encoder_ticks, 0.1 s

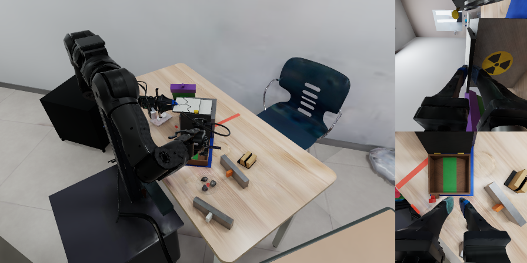R joints -3 64 -30 101 45 21 -29, 243 -170 121, 35 46 -81, 77 -64 -3, 10. L joints 1 -24 19 58 61 38 -38, 310 114 130, 76 -65 0, 0 0 -100, 6. Camera -124 -718 825, 41 61 -68, 83 -56 0
2014,2773,1710,3195,2555,2291,1722,10,2055,1773,2262,2711,2744,2485,1614,6

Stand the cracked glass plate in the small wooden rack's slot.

2042,2754,1723,3195,2662,2291,1667,34,2102,1742,2243,2787,2734,2465,1626,0
